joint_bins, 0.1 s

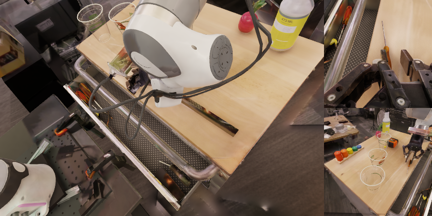R joints -142 -47 116 -123 72 77 10, 438 14 19, -18 80 -58, 97 22 0, 26. Camera 320 -372 451, 20 46 -86, 71 -68 -20

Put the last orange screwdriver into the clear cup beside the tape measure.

128 128 128 128 128 128 128 79
